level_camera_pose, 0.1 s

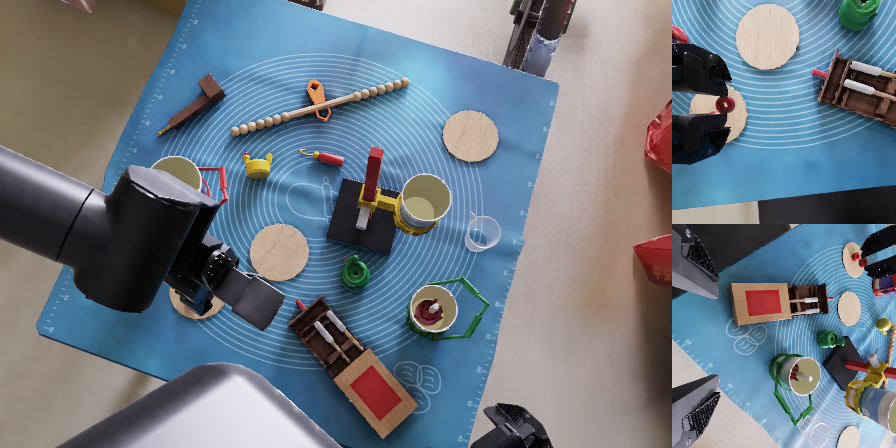R 154 837 -33, -29 81 50, 85 -2 53, 82. L -175 880 159, -1 100 -1, -53 -1 -85, 20. Camera 941, 0 96 28, 100 0 0
R539709242471581550585498553082 L456720290499600499447499415020

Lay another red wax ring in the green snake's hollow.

L472719292501600500435501424008
